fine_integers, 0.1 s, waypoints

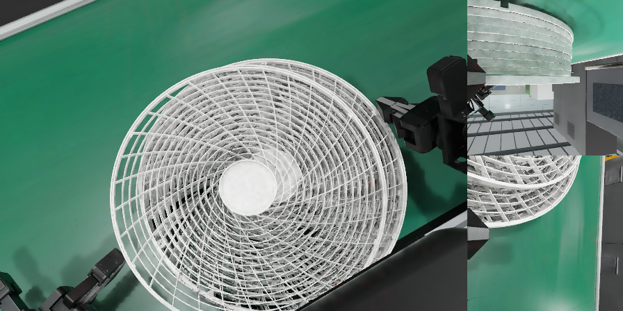R 344 -353 130, 77 8 -64, 10 -99 0, 0. L 324 182 121, 37 -93 0, 0 0 100, 0. Camera 167 50 836, 30 -16 -94, -47 -88 0
34375,-35269,12970,-28005,-1458,-13182,0,32397,18199,12126,15490,2925,2984,0

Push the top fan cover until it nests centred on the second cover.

34346,-35308,12989,-28011,-1478,-13158,0,32428,15140,11991,15527,2894,2903,0
